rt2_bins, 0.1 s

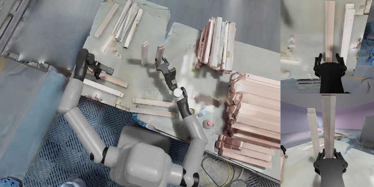R 660 61 172, 75 65 8, 65 -76 0, 36. L 487 432 65, -3 -17 -98, -99 11 1, 62. Camera 125 50 1447, 21 5 -98, 26 -97 0

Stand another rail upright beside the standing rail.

0 128 128 125 128 128 128 255 127 128 122 128 128 128 33
